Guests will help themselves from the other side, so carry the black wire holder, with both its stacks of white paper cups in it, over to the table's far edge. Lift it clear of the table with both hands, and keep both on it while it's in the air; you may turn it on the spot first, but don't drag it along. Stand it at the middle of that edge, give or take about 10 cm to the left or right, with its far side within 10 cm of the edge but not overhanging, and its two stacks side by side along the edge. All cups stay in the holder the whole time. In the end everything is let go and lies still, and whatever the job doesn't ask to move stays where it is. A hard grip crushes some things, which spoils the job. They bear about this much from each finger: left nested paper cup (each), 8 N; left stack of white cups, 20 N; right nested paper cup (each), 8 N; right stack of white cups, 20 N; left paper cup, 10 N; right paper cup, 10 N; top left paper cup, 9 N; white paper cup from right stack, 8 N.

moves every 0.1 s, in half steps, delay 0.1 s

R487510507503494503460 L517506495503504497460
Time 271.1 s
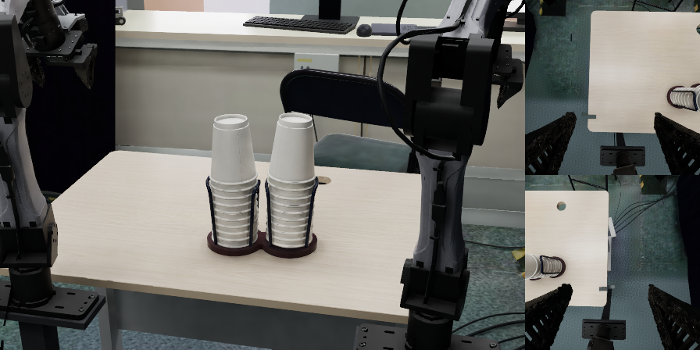C523 R584585525508588546598502479094 L411587562509590543598500480094

R476520512507486504460 L537512490509510496460
R459532519514478507473 L561518480514518492473
R440528524523468510492 L573512473524522490492
R437514527529466509500 L570502476526520487500
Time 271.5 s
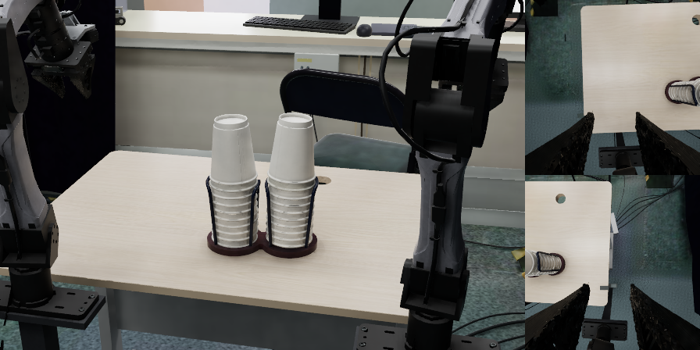C523 R581592525504589544598505483050 L417592559513590542596499472049

R435508527534464510500 L573504477527520485500
R433512528536464509500 L574510476527522483500
R436512525534464510500 L571514477523520484500
R434510523536464509500 L570512474523520484500
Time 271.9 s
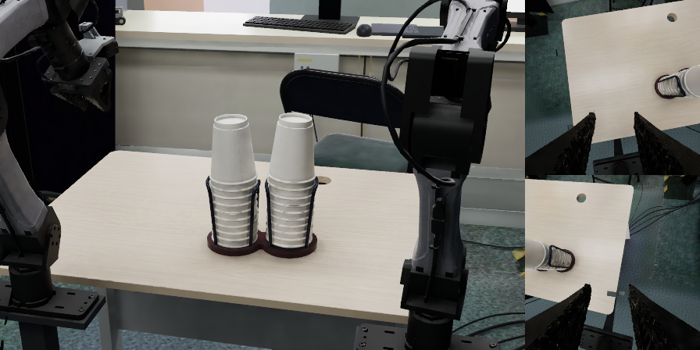C523 R573598527492585552599511497048 L427597553522585548591499459048

R431508522538462511500 L569512472524522481500
R434508517537464509500 L561514474523520484500
R433508513538462511500 L556516471523520484500
R431508514540462510500 L558516470524520481500
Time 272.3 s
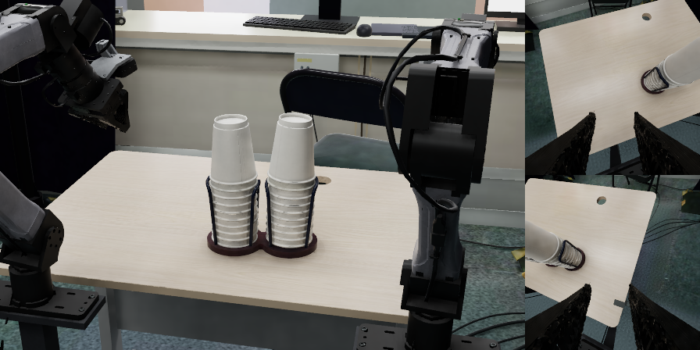C523 R565605527481579558598515512048 L437603545534580550584498446048

R435506511537464509500 L553518474522518482500
R434508507539462508500 L551518472522518482500
R433508505542462510500 L551520474524518481500
R437506504537464509500 L546518478522516482500
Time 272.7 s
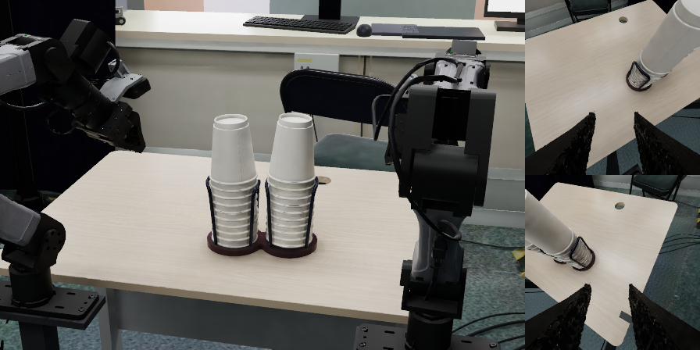C523 R557612526469571564595517527048 L445610537546574549575497434048

R434506501537462509500 L545520476522514480500
R434506501541460508500 L548518477521514476500
R437508496539462508500 L546518478519514477500
R437508496539462508500 L548520479518514475500
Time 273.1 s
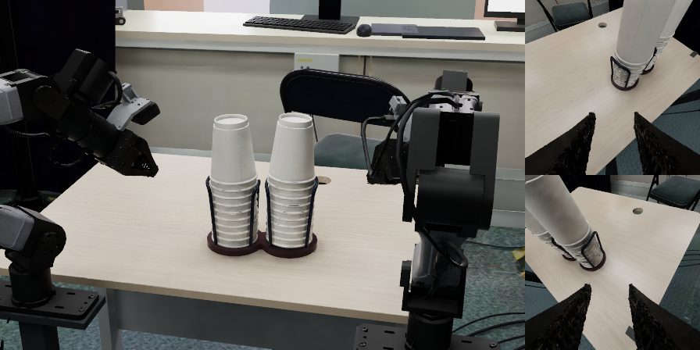C523 R549619524457562565589517542048 L452617529558567546564498423048

R435506496539460508500 L554518478520514472500
R437508496539462508500 L554518478518512473500
R438506502535464507500 L552508493515506471500
R441500511534466505500 L552496511515498469500
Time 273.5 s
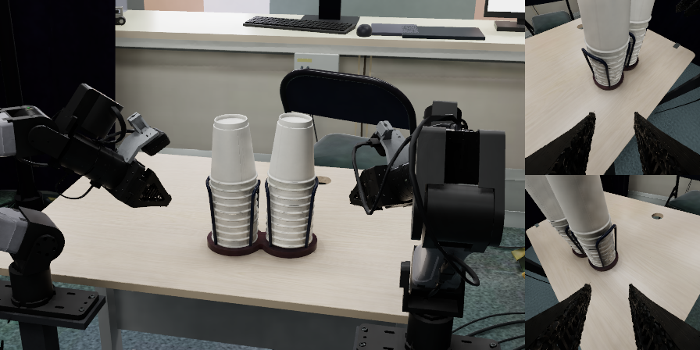C523 R541627522446554564581515556048 L459627522567562541553498415048

R456486514530474505500 L542480518513494472500
R468486519522482505500 L534480528509488479500
R474492521516488504500 L527482539506484484500
R475494517511490503500 L520488536503486489500
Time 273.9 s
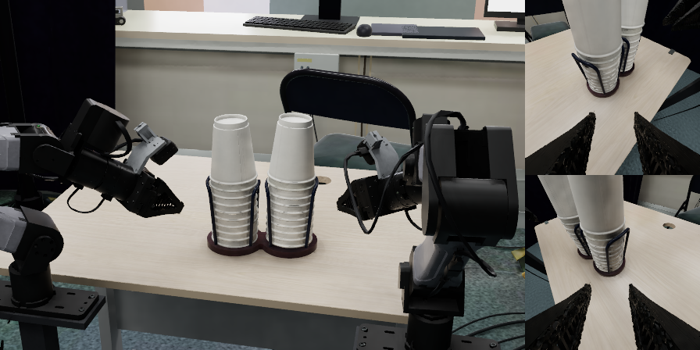C523 R536629524440548563576510564048 L464629523572556542553497415048

R479496514509492504500 L515494533503486489500
R485496512507496502500 L512490532503486489500
R487498514505496503500 L510492530503486489500
R487502512 L510494530502486491500
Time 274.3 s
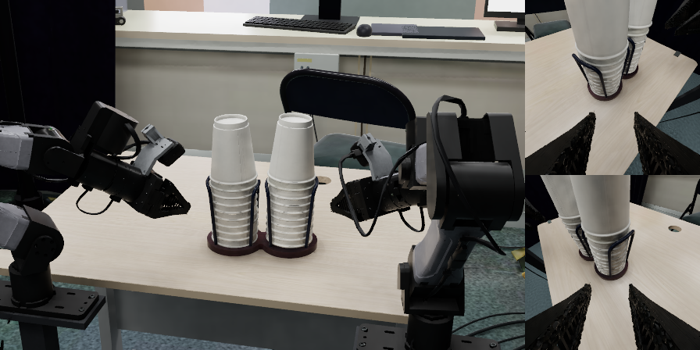C523 R534631525437548562574510567048 L466631525570556544555496417048

R488502511 L508494531504486491500
R487502512 L508494531504486491500
R488500511504500501500 L506494530504486491500
R490498509 L505488526504488491500
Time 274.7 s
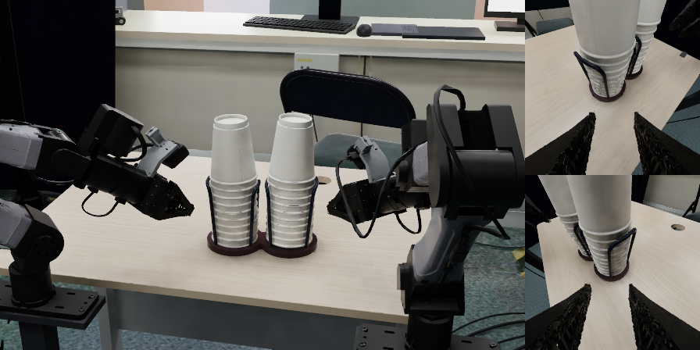C523 R532633527437548561573511567048 L467633528569557546558496418048

R494494508 L504484522504488491500
R495492505 L503484518504490491500
R495494503 L502484516504490491500
R494494502 L502484516504492493500
